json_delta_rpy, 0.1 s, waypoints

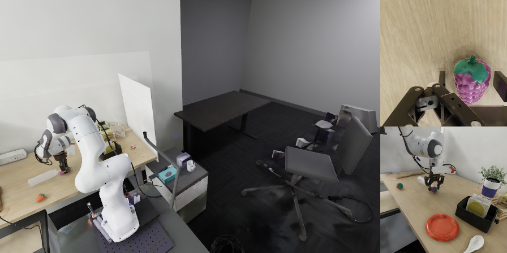R 617 172 25, 0 0 -100, -98 18 0, 66. Camera -762 91 958, 68 -56 -48, -64 -77 0

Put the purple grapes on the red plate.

{"arm": {"rotation": {"roll": 0.0, "pitch": -0.1, "yaw": 0.6}, "grip": 0.30}}
